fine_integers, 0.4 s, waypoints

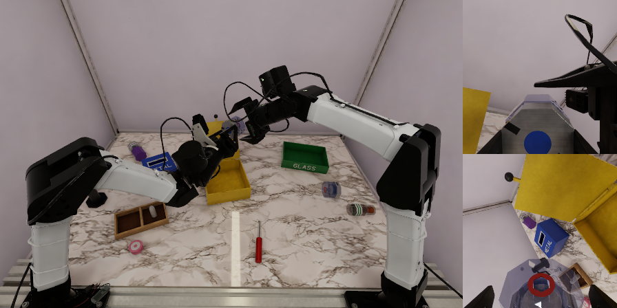R 417 -22 268, 44 66 -61, -42 -45 -79, 85. L 391 7 266, 89 -41 21, -45 -66 60, 58. Camera -163 4 643, 76 -1 -65, 0 -100 2
41719,-2157,26847,-21068,7571,-2652,8461,39072,721,26620,15697,1837,16770,5773

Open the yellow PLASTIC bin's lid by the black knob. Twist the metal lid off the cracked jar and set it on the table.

41892,-1495,26490,-20974,7540,-2833,1965,39072,722,26621,15639,1834,16780,1634
